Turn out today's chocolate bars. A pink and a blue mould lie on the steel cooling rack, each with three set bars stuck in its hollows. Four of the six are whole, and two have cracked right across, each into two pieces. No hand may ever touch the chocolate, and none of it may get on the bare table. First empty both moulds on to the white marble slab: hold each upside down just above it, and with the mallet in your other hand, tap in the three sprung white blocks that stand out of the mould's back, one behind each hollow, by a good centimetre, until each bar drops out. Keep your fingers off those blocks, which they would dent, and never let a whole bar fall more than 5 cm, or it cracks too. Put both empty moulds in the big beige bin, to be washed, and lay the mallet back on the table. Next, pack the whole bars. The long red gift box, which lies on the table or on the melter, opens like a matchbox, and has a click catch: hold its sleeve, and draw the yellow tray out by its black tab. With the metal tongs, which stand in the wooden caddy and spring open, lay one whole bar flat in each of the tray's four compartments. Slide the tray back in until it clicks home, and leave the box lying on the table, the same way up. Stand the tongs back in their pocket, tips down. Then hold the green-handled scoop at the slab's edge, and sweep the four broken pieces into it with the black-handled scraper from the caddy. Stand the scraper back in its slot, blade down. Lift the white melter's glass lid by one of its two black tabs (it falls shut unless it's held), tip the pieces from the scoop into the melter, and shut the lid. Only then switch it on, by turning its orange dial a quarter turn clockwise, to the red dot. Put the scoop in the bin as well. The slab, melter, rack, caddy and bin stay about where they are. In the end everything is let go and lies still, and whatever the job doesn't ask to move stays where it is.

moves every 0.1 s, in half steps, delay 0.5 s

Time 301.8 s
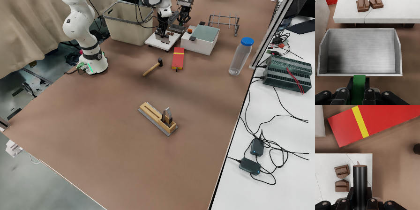C554 R505680534500600503452502412022e415547494 L546706609471579445412501548019e528552683

R498496498
R499498496
R497498493
R497498493
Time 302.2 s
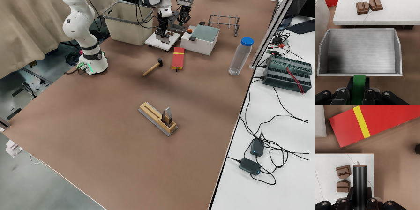C554 R506680534501600502452502412022e416548494 L545705609471578445412501548019e528552684

R497498495
R497498495
hold
hold
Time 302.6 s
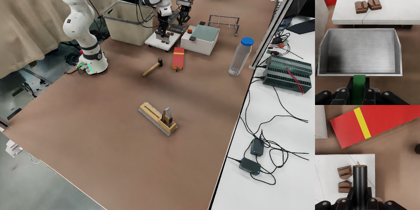C554 R506680535502600501451502413022e416548494 L545705609471578445412501548019e528552684

hold
hold
R502524500497498493490 L490506486
R506550499494498489490 L480510473502502498490
